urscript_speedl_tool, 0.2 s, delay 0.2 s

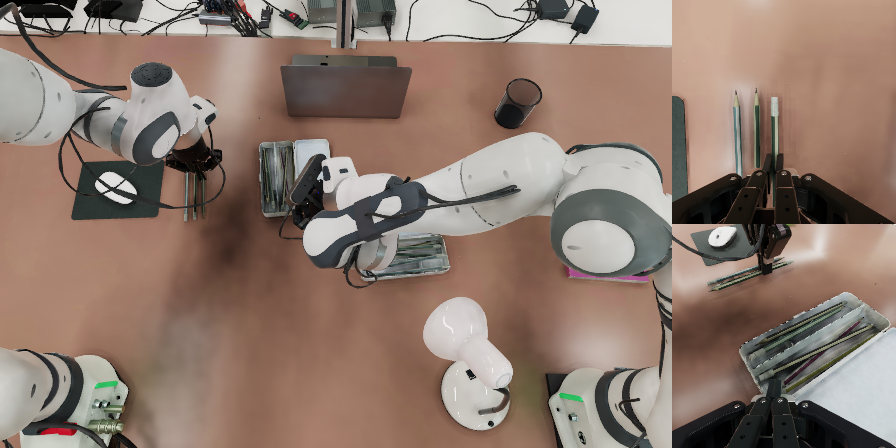R -90 929 447, -60 74 31, 45 -1 89, 1. L -324 940 538, -2 100 0, 99 2 12, 6. Camera 965, 1 92 39, 100 -1 0

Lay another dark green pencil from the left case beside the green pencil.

speedl(in_tool([0.000, 0.000, 0.000, 0.00, 0.00, 0.00]), a=5) # right
rq_move(254) # right
speedl(in_tool([0.000, 0.003, 0.000, 0.00, 0.00, 0.00]), a=5) # left
rq_move(254) # left
